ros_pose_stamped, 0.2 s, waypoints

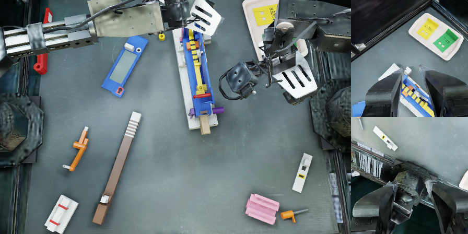R 4 -240 225, -29 -28 -91, 90 25 -36, 39. L 210 -69 243, 55 -49 -68, -62 -78 6, 19. Camera -199 8 874, 24 0 -97, -4 -100 -1
right_pose: {position: {x: 0.0040, y: -0.2399, z: 0.2246}, orientation: {x: -0.579, y: -0.789, z: 0.205, w: 0.036}}
right_gripper: {position: 0.0387}
left_pose: {position: {x: 0.2096, y: -0.0686, z: 0.2429}, orientation: {x: 0.868, y: -0.291, z: 0.370, w: 0.157}}
left_gripper: {position: 0.0187}

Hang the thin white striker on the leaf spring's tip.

right_pose: {position: {x: -0.0187, y: -0.2602, z: 0.2029}, orientation: {x: -0.627, y: -0.746, z: 0.225, w: 0.005}}
right_gripper: {position: 0.0386}
left_pose: {position: {x: 0.1942, y: -0.0784, z: 0.2272}, orientation: {x: 0.894, y: -0.242, z: 0.359, w: 0.115}}
left_gripper: {position: 0.0191}
